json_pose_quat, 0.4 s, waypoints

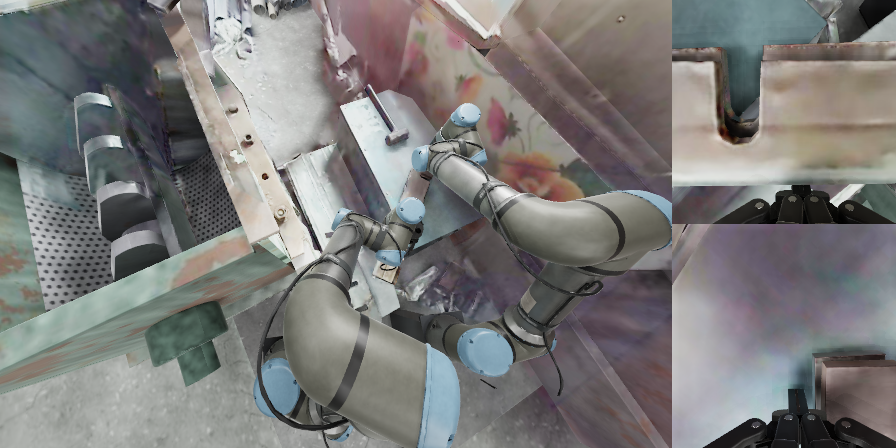R 690 -369 21, 4 -6 -100, -86 50 -7, 1. L 405 -132 -3, 1 -4 -100, -86 51 -3, 0. Camera 219 144 895, 26 -9 -96, -12 -99 6
{"right": {"position": [0.690, -0.369, 0.021], "rotation": [0.001, -0.499, 0.866, -0.037], "gripper": 0.001}, "left": {"position": [0.405, -0.132, -0.003], "rotation": [0.005, 0.495, -0.869, 0.018], "gripper": 0.000}}

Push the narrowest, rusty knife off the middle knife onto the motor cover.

{"right": {"position": [0.691, -0.357, 0.057], "rotation": [0.003, -0.499, 0.866, -0.038], "gripper": 0.000}, "left": {"position": [0.398, -0.115, 0.012], "rotation": [0.010, 0.498, -0.867, 0.008]}}
